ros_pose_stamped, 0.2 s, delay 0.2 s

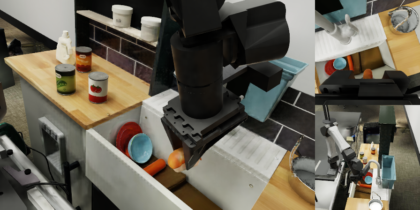R 236 -192 183, 37 -11 -92, -31 -95 -1, 25. Camera -26 -315 442, 69 50 -52, 65 -74 15
pose: {position: {x: 0.2364, y: -0.1915, z: 0.1831}, orientation: {x: 0.968, y: -0.153, z: 0.196, w: 0.026}}
gripper: {position: 0.0246}

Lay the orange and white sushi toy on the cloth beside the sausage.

pose: {position: {x: 0.2676, y: -0.1964, z: 0.1215}, orientation: {x: 0.967, y: -0.097, z: 0.232, w: 0.024}}
gripper: {position: 0.0000}
